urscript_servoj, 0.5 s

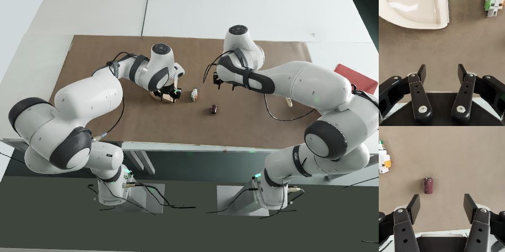R joints 16 -16 16 -132 3 115 37, 382 -157 175, -1 -2 -100, -10 -100 2, 66. L joints -13 -22 -31 -141 -11 122 -25, 330 134 132, 0 1 -100, -13 -99 -1, 57. Camera -276 13 1060, 44 1 -90, 3 -100 1
servoj([0.2772, -0.2780, 0.2780, -2.2999, 0.0577, 2.0151, 0.6414]) # right
rq_move(63) # right
servoj([-0.2207, -0.3860, -0.5374, -2.4634, -0.1987, 2.1351, -0.4335]) # left
rq_move(88) # left

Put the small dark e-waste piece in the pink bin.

servoj([0.3111, -0.2294, 0.3452, -2.4123, 0.0869, 2.1931, 0.7523]) # right
rq_move(64) # right
servoj([-0.2283, -0.3818, -0.5339, -2.4555, -0.2060, 2.1399, -0.4258]) # left
rq_move(89) # left
